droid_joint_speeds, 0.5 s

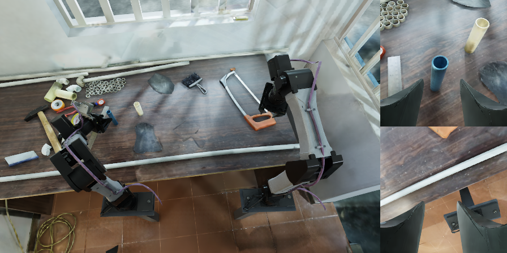R joints 7 89 105 -89 9 28, 275 -276 266, 31 -12 -94, -37 -93 0, 41. L joints 40 93 46 10 64 29, 365 418 117, 85 -46 -27, -45 -89 10, 48. Camera -147 20 984, 46 1 -89, -3 -100 -2

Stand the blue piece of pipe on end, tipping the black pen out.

[0.00, 0.00, 0.00, 0.00, 0.00, 0.00, 0.52, 0.06, -0.21, 0.49, -0.79, 0.04, 0.10, 0.45]
